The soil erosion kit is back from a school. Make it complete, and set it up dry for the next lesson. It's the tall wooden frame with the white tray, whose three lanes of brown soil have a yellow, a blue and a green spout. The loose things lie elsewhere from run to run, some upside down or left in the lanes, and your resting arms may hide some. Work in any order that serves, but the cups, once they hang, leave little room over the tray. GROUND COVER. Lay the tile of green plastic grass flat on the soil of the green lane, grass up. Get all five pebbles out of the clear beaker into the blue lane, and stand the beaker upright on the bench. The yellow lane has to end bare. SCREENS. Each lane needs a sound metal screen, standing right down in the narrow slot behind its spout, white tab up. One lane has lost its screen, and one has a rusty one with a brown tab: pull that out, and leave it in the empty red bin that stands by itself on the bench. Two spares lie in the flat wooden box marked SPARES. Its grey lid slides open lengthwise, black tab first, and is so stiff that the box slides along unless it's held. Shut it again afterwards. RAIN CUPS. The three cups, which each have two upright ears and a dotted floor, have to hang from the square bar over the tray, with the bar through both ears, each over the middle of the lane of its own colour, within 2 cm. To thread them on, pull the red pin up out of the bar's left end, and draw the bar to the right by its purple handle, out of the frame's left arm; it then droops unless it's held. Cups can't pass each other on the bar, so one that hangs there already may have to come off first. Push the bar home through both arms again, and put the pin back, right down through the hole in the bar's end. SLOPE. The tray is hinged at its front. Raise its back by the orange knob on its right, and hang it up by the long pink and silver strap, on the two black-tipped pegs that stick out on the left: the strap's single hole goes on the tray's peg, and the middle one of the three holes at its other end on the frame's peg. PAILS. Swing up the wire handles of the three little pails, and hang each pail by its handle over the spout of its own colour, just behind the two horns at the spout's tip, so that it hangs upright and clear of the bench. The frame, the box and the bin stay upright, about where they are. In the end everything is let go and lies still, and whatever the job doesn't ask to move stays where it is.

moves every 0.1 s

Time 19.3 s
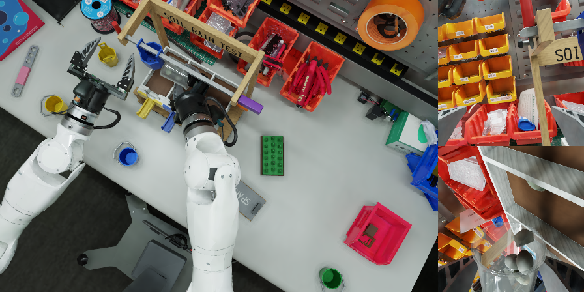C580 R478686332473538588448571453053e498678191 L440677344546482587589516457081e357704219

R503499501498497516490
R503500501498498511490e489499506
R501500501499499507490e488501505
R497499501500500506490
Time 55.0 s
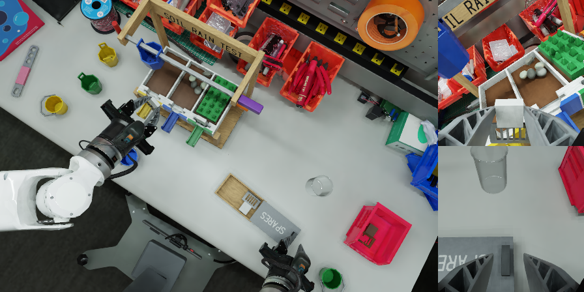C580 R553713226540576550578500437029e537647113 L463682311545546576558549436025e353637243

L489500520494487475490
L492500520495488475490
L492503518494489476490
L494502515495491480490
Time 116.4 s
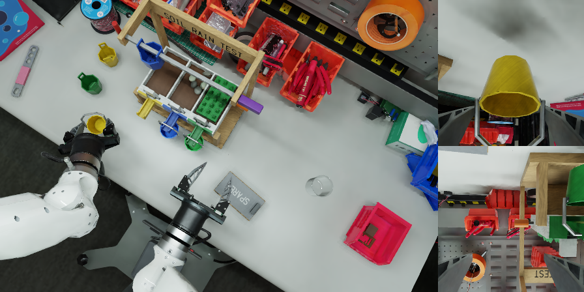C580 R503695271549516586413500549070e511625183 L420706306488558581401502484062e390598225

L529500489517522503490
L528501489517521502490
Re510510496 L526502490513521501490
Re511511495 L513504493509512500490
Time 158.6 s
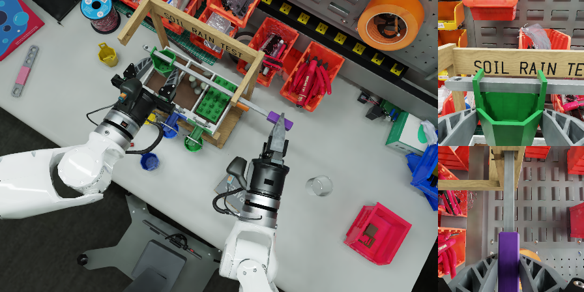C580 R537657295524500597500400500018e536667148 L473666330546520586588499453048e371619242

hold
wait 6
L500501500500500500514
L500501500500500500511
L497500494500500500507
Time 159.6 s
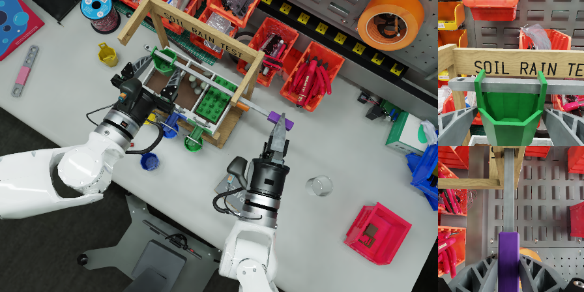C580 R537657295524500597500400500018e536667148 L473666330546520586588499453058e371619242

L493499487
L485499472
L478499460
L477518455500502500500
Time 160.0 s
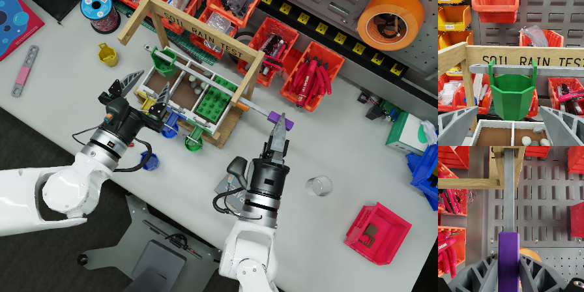C580 R537657295524500597500400500018e536667148 L467665317546519587588499453058e363617239

L477535456
L475551457498508502507
L477552457498514502507
L472553460498516501508
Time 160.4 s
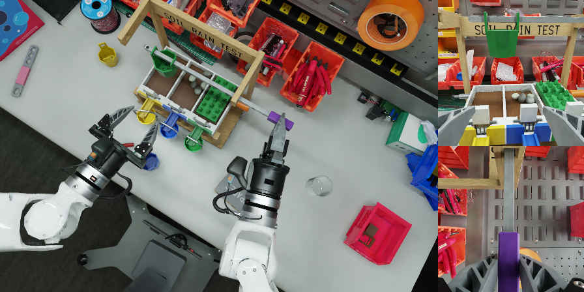C580 R537657295524500597500400500018e536667148 L459682300559518579580500440065e352621237

L474552459498519501505
L471554462497519502506
L472553463497519502500
L474552468498517501500
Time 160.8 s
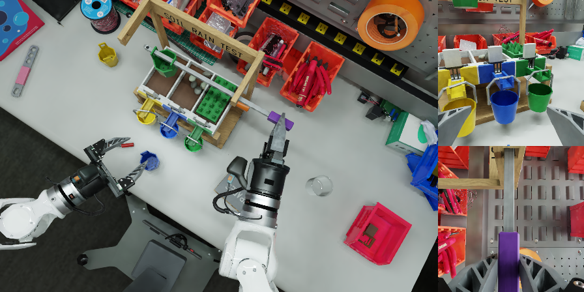C580 R537657295524500597500400500018e536667148 L451699284578520559560501420072e336630231

L475552472498515501500
L480548479498509502500
L485542486499503501500e497524503
L492528490e496521502
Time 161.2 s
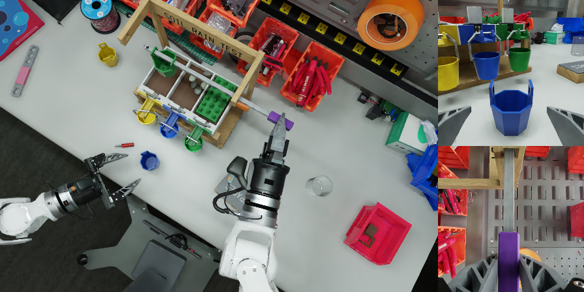C580 R537657295524500597500400500018e536667148 L444718274586520546547501412072e333638231

L494519495
L498508498
L500504498
hold
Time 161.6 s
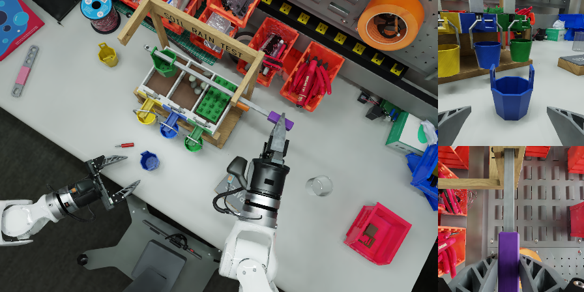C580 R537657295524500597500400500018e536667148 L443721274586521547548500412072e333641231

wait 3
L508502502
L515504507
L524506512
L530508515e525510518
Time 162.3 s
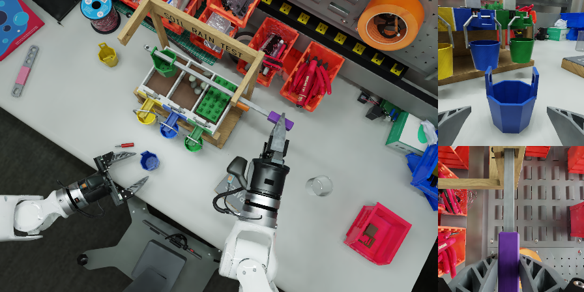C580 R537657295524500597500400500018e536667148 L450723277586521547548500412072e340642237

L525506510e517511512
L516505507
L507504504500500501464
L502501502500500500464
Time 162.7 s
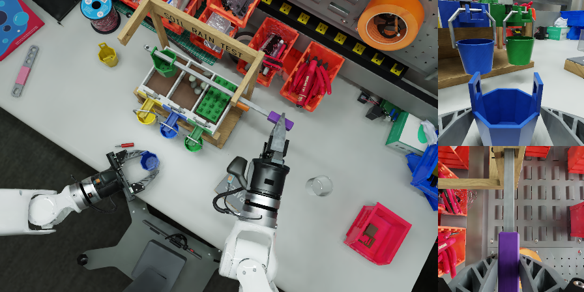C580 R537657295524500597500400500018e536667148 L456724280586521546547500412054e345645240

L500501501500500500477
L500500501500500500487
L500500501500500500487
L500500500500500500487
hold
L500500500
L500500500
L500500500
R505500497 L500492500
R511500494 L500483500
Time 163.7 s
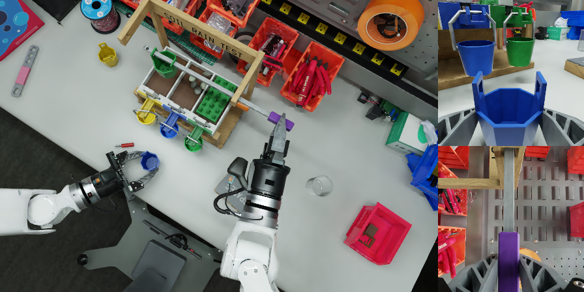C580 R538657295524500597500400500018e536667147 L456722280586521546547500412049e344643239

R520501489 L500463507500496500490
R526500486 L501447513500492500490
R523500488 L506435524501489498490
R516500491 L508435533501488498490
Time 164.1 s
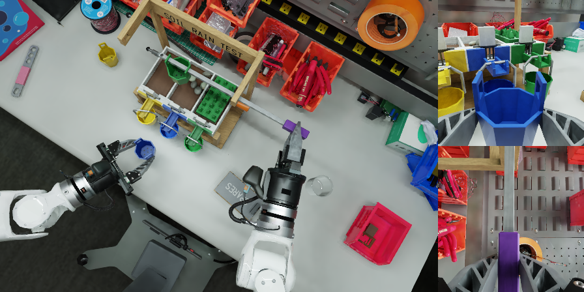C580 R545657291524500597500400500018e537666142 L456707286580523555557500418049e338637234

R507500496 L510440543502488498490e502485498
R504500498 L511445549502487498490e513485505
L512453555502487499490
L513456557502487499490
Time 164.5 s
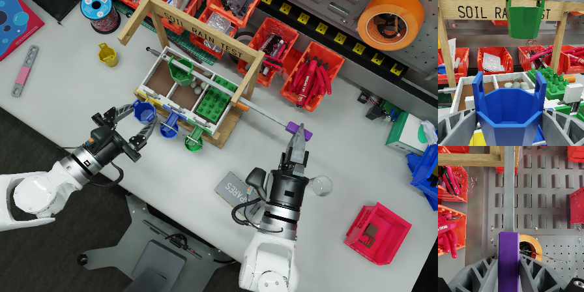C580 R546657290524500597500400500018e537666141 L460684309566522572574499432049e344630236

L511460559502487499490
L512462557502488500490
L509466548501489500490
L508469538501491499490
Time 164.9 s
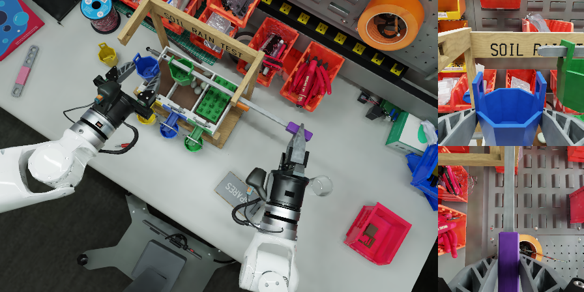C580 R547657290524500597500400500018e537666141 L463670330553521582584499446049e356624240

L505479525501494500490
L503487516501496500490
L502494507
L501498502
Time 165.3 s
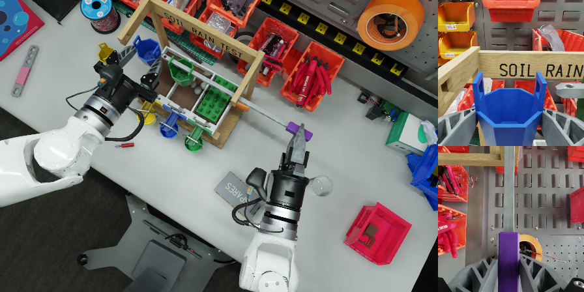C580 R547657290524500597500400500018e537666141 L464665336549520585587500450049e361623241

hold
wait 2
L500500500500501501490
L500500500500502501490
R498500501 L501499500
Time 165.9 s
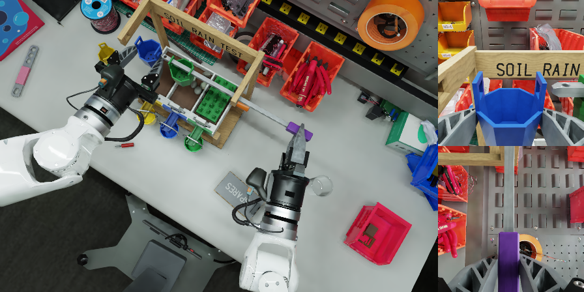C580 R547657290524500597500400500018e537666141 L465666336550520584586500449049e361623241

R497500502 L501500499
R494500504 L504500497
R492500505 L508500495
R492500504 L507500495
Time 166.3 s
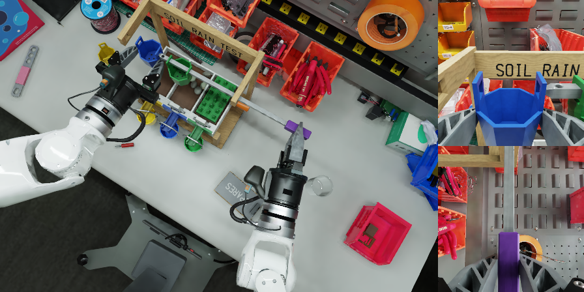C580 R546657291525500597500400500018e537666142 L465665335549520585586500450049e362623241

R492501504 L507501495
R490501505 L509501495
R488501505 L510500494
R486501506 L510499493
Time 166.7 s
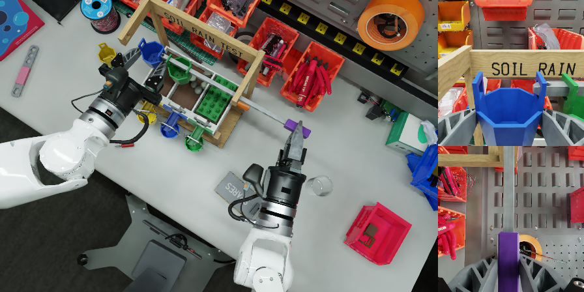C580 R545657291526500597500400500018e537666143 L467666334549520585586500450049e363623242

R484501507 L510499493
R488500505 L508500495
R489500505 L508501495
R488500505 L508500495
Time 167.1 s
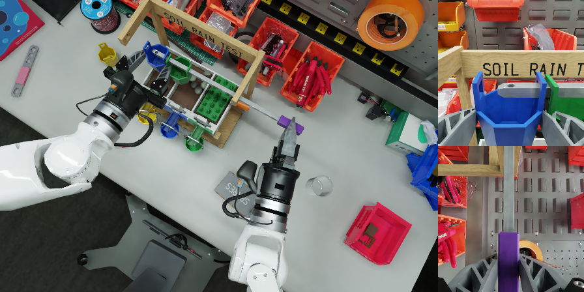C580 R542657293525500597500400500018e536667145 L470666333550520584586500449049e365622242

R489500505 L508500496
R489500504 L508500496
R489500505 L507500496
R490500504 L506500496
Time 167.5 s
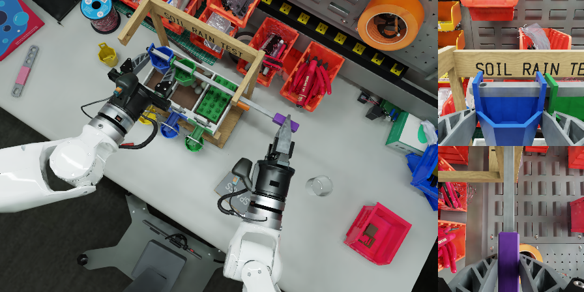C580 R540657295525500597500400500018e536667147 L472666331550520584586500449049e367622242

R491500503 L506500496
R492500503 L506500496
R492500503 L505500497
R494500502 L503500498
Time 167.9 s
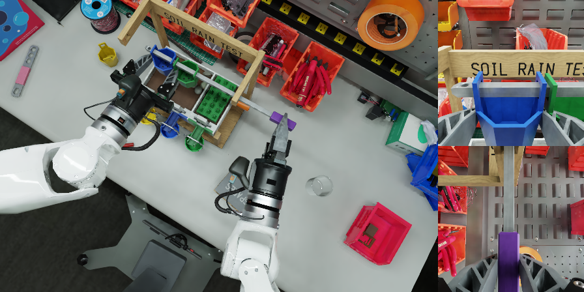C580 R538657295525500597500400500018e536667148 L473666331550520584586500449049e368622242

R495500501
R496500501
R496500501
R496500501
R496500501
R497500501
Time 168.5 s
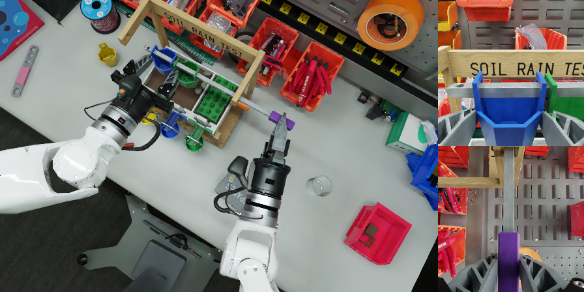C580 R538657295525500597500400500018e536667148 L474666331550520584586500449049e368622242

hold
hold
hold
L500500500500500500514
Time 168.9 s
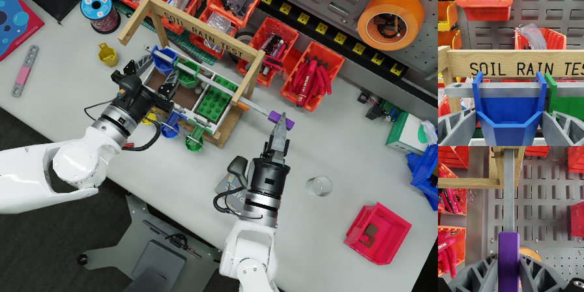C580 R537657295524500597500400500018e536667148 L474666330550520584586500449050e367622242

L500501500500500500511
L496500494500500500507
L491498487
L476499477
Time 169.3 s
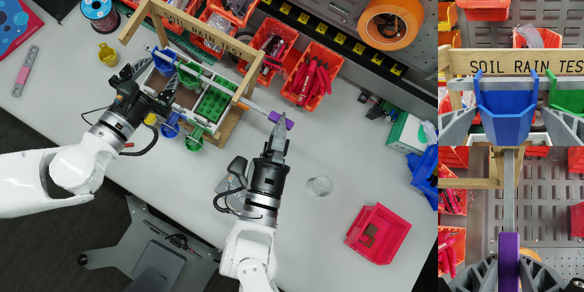C580 R537657295524500597500400500018e536667148 L471665326550520584586501448059e364622241

L465502468
L457521490498498501500
L454537515497497501500
L448546529497496501507
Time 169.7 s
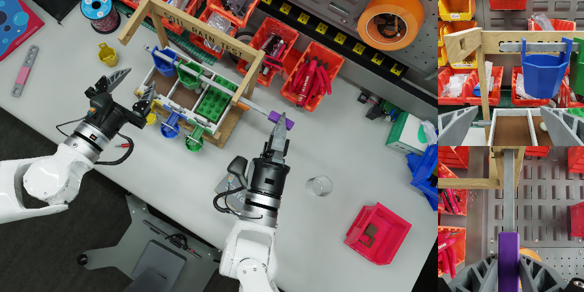C580 R537657296524500597500400500018e536667148 L456674324549522584586501449060e352625238

L448547530497496501507
L447546530497495501508
L448545530497495501505
L448546529497496502505
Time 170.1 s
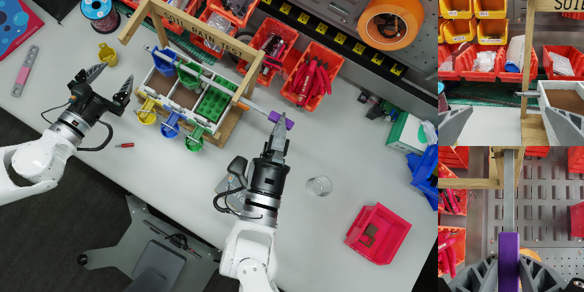C580 R537657296524500597500400500018e536667148 L439689334546525585588500453069e345631237

L448547529497496502500
L450549528497495501500
L454550526498495502500
L463546519498496502500
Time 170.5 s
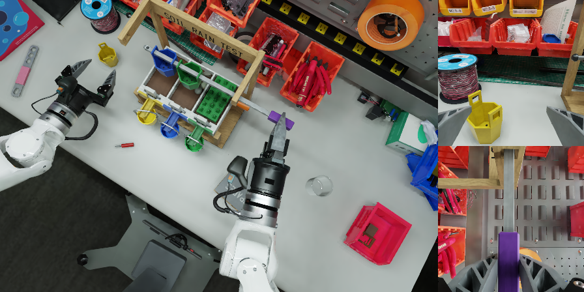C580 R537657296524500597500400500018e536667148 L419709346541528587590500457071e343639238

L473541514497496502500
L484528508498498501500
L491517505
L494508503
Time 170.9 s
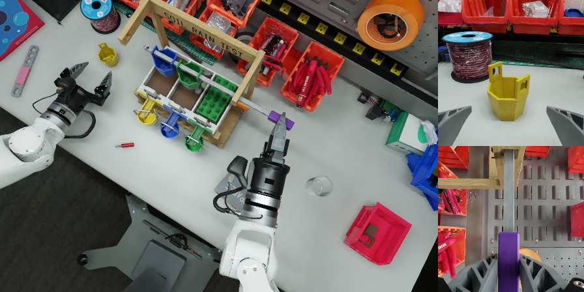C580 R537657296524500597500400500018e536667148 L413720349539531587591500459071e346643240

L497503501
hold
hold
L502503508500499500500
L505506515
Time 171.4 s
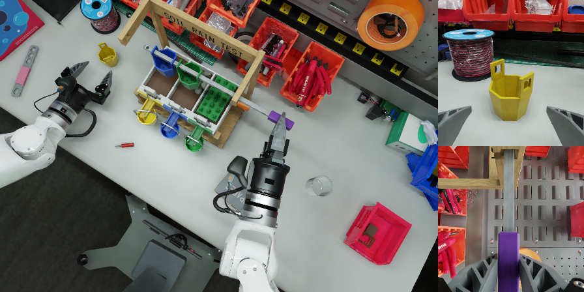C580 R537657296524500597500400500018e536667148 L414721351539531587591499460071e348644241

L510509524
L511512530
L509509525
L505507517
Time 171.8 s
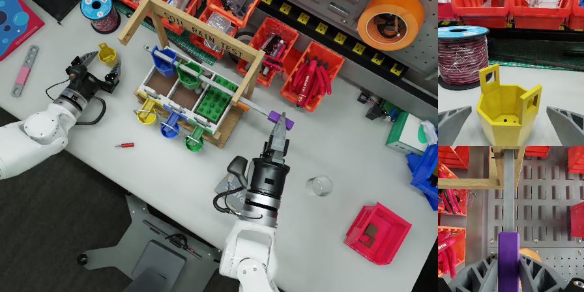C580 R537657296524500597500400500018e536667148 L418724361539531587591499459071e357649245

L501504508500499501464
L499502502500499501464
L499500501500499500478
L500500500500500500487
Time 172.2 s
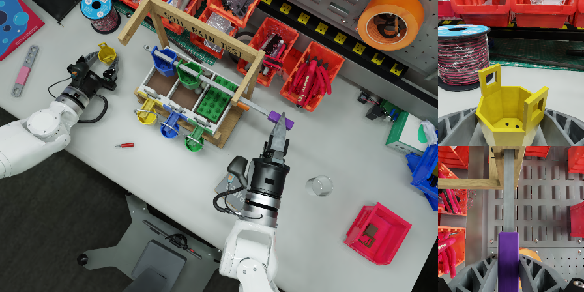C580 R537657296524500597500400500018e536667148 L419725362538531587592500460049e358650246

L499500500500500500487
L499500500500500500487
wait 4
L499499500500496500490
L499498500500492500490
L503497499500484500490
L504497500500478500490
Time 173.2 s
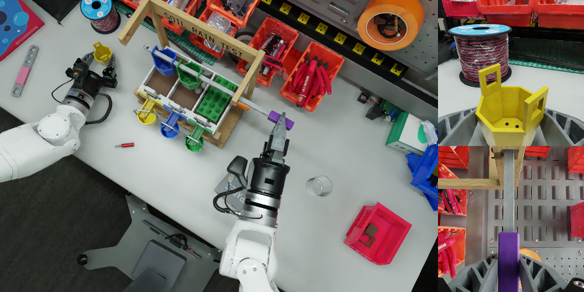C580 R537657296524500597500400500018e536667148 L415725363523531592597501475049e361649247

L511498498500480499490
L508500498500482499490
L504502499500487500490
L505502500501492500490
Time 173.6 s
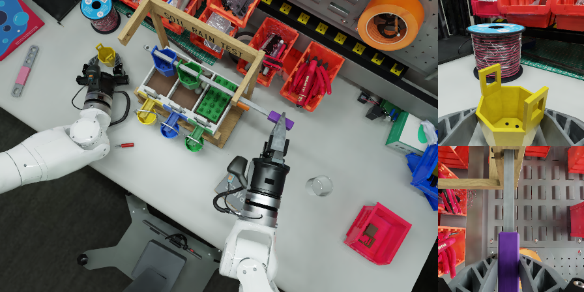C580 R537657296524500597500400500018e536667148 L417725362497531595600500503049e374651249

L501501501501496500525
L502500500500500500525
L500500500500500500518
hold
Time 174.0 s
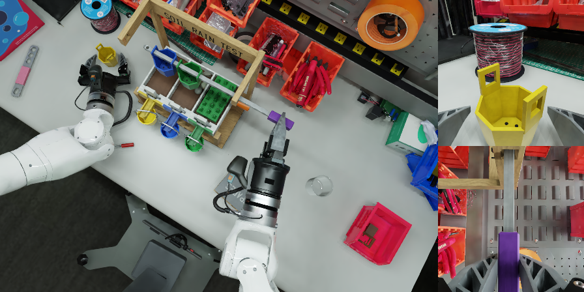C580 R537657296524500597500400500018e536667148 L417725362496531595600500504073e376652249

hold
hold
hold
L501499499500504500500
L500499499501508499500
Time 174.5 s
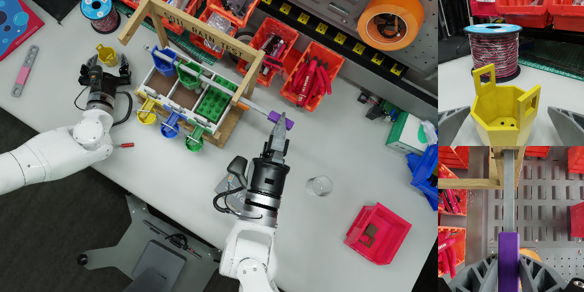C580 R537657296524500597500400500018e536667148 L419725362500530595600500500073e374652249

L495499498502514499500
L494500497502519499500
L491501496502522499500
L491500495503525499500
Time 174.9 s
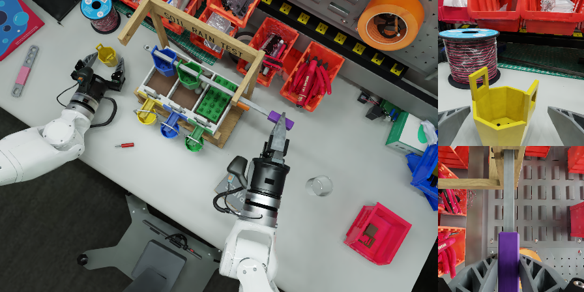C580 R537657296524500597500400500018e536667148 L419724360531526591595498468073e361651247

L489500495503525499500
L487500497503523500500
L489500499503518500500
L490500500502513500500
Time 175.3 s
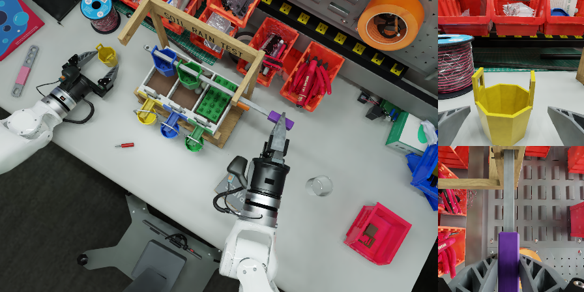C580 R537657296524500597500400500018e536667148 L418723358559522577579499439073e353654244

L493500500502510500500
L493500501501507500500
L496500501500503500500
hold
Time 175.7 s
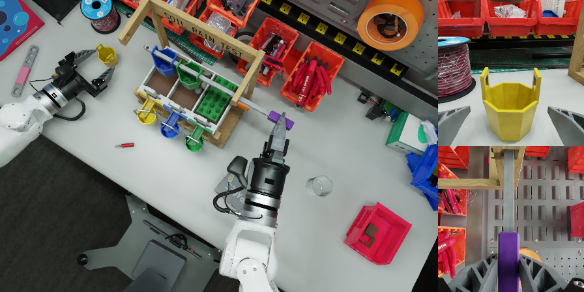C580 R537657296524500597500400500018e536667148 L416723358566521572574500433073e353657244

hold
hold
L505502504
L509503508
L509503509
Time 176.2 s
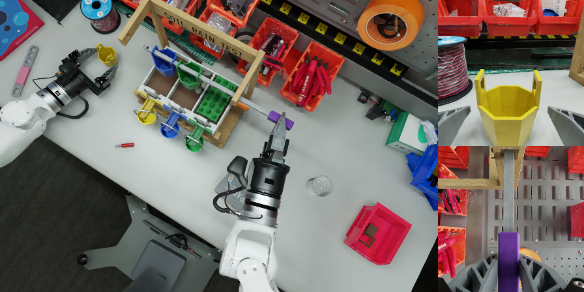C580 R537657296524500597500400500018e536667148 L418724360566521572574500433073e356659245

L507503508
L503502505501499500462
L501501501501499500462
L499501500500500500476
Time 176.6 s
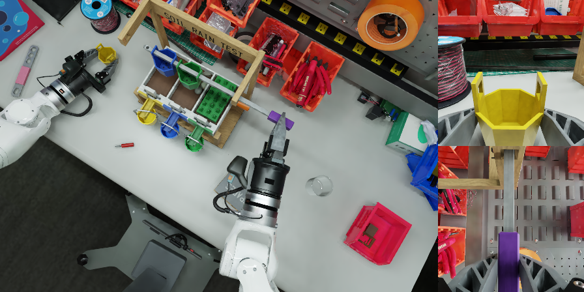C580 R537657296524500597500400500018e536667148 L420724362565521573574500433049e358660245

L500501499500501500487
L499501500500500500487
L499501500500500500487
hold
hold
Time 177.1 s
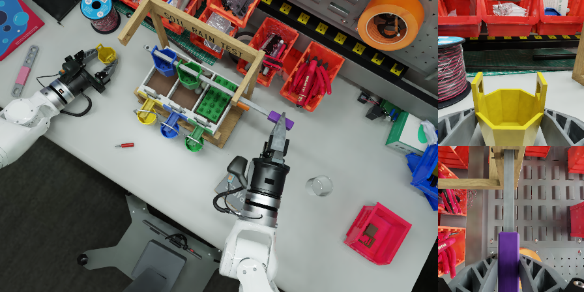C580 R537657296524500597500400500018e536667148 L419724362566521573574500433049e358660245

hold
hold
R505500496 L500493500
R511500493 L500485500
R521500488 L508468492500498499490
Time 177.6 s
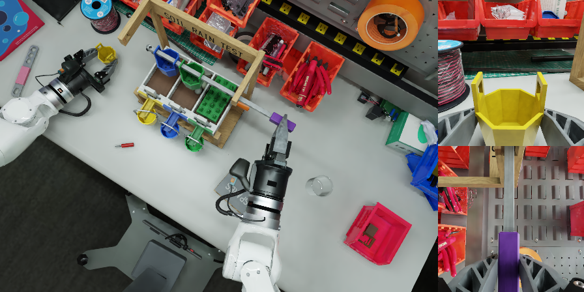C580 R539657294523500597500400500018e536667146 L420721361565522573575500433049e356657245

R527500485 L516456484500497499490
R524500488 L528449470500497499490
R518500492 L529447464501497499490
R510500495 L530447458501498498490
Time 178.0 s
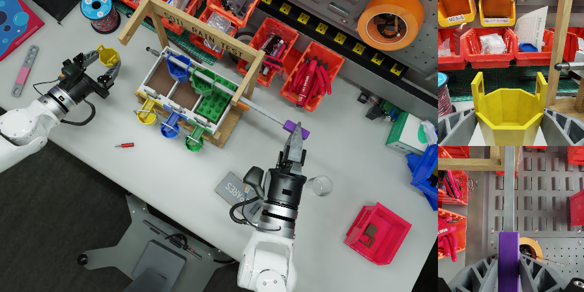C580 R545657290523500597500400500018e537666142 L429703349560522577578501438049e346642240

R507500497 L526447458500497498490
R505500499 L527447457500497498490
R504500499 L529446458501497498490
R504500499 L533447462501497499490
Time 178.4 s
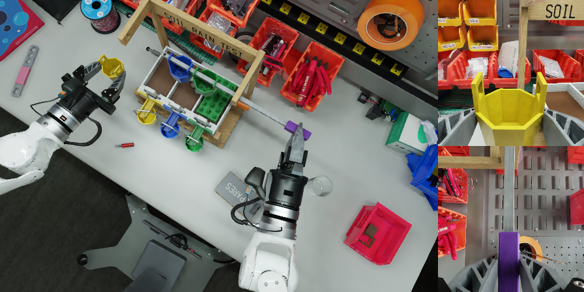C580 R546657290523500597500400500018e537666141 L438687335556522580582500443049e339634234

R504500499 L536446466501497499490
R504500499 L546450483502497499490
R504500499 L552458499502497499490
R503500499 L544474515502497499490
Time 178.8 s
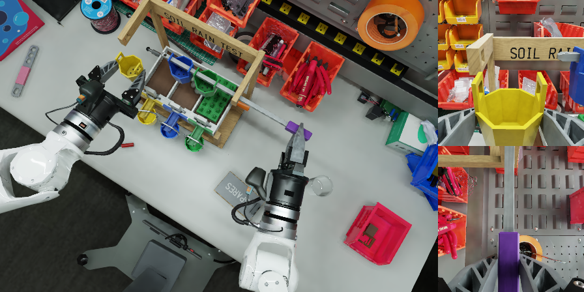C580 R546657290524500597500400500018e537666141 L456668329551521584586500448049e350624238

R502500499 L533487524501498499490
L518497521
L512497513501498500490
L505498507
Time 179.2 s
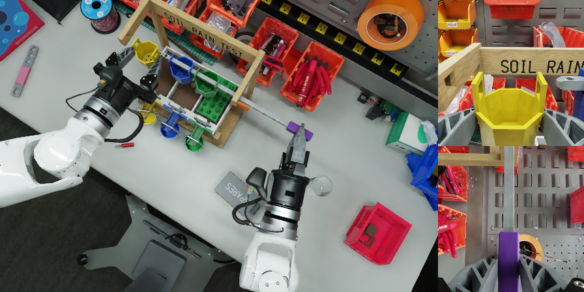C580 R547657290524500597500400500018e537666141 L464667336548521585587500451049e361623241

L503497502
L500497501
L501497500
L500497500
L500497501
L500498501
L500498500
hold
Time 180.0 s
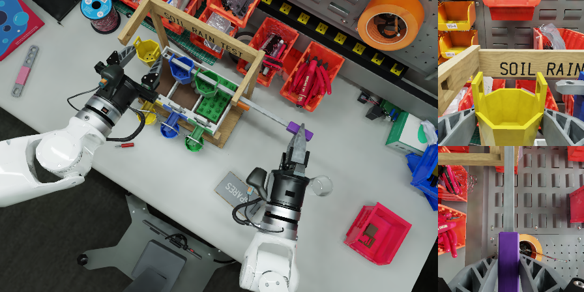C580 R547657290524500597500400500018e537666141 L464666336548520585587500451049e361623242

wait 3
L501500502500501501490
L502500504
R498500501 L502499503
R496500502 L504501499
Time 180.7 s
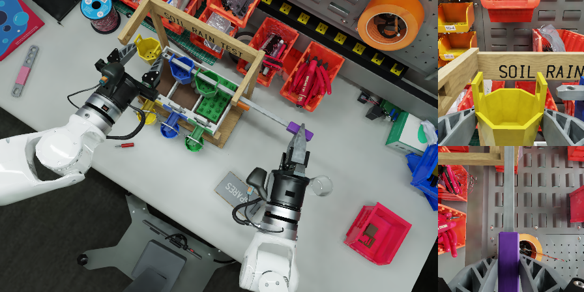C580 R547657290525500597500400500018e537666141 L465665337549520585587501450049e362623242

R494500504 L505502497
R492500505 L506502497
R492500504 L505501497
R492500504 L505501497
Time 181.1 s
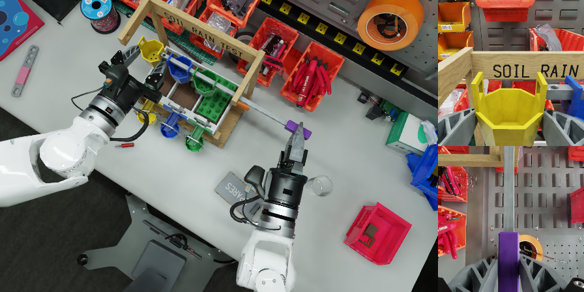C580 R546658291525500597500400500018e537666142 L467665336549520585587501450049e363623242

R490500505 L505501497
R489500505 L506501496
R487500506 L508501495
R484500507 L510501494
